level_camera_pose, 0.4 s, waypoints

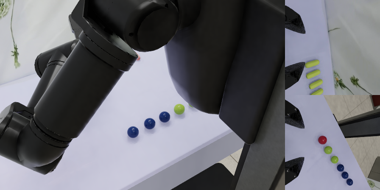R 203 742 902, -7 71 -71, -99 0 10, 69. L -195 742 872, -26 70 66, 93 0 37, 69. Camera 823, 0 70 71, 100 0 0
R551685475493571429401500510069 L451685468474570566593500537069

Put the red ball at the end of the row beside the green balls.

R550685476493571430400500510070 L449685465474570566593500536070
